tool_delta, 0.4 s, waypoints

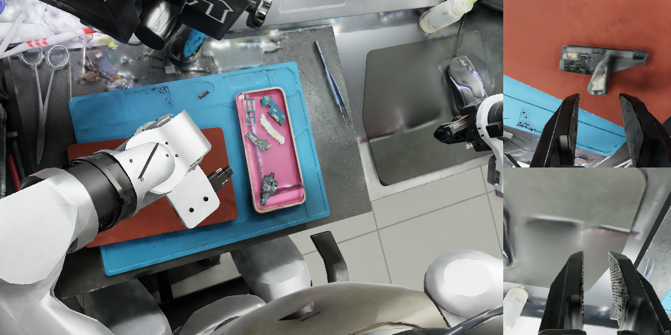R 504 612 100, 1 100 0, -90 1 -43, 17. L 93 665 48, -1 100 -1, -78 -2 -62, 30. Camera 702, 33 94 6, 94 -33 0

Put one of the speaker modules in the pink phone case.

R500500500500500500499 L501499505501500501501
